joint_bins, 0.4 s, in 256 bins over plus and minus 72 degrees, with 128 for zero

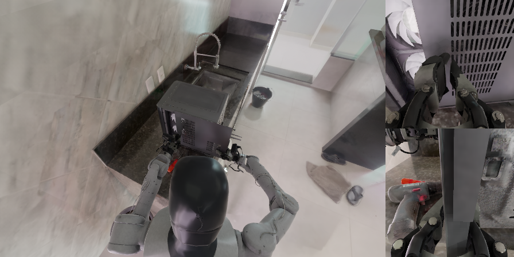R joints -23 -43 12 -65 -41 -50 -38, 529 -124 133, 29 95 12, 96 -29 1, 3. L joints 72 -81 -79 -108 74 -7 -21, 571 126 200, 92 -38 6, -38 -92 0, 0. Camera -68 -1 1101, 62 4 -79, 8 -100 1

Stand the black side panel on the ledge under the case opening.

134 127 118 130 130 129 123 0 127 128 128 129 128 128 128 0
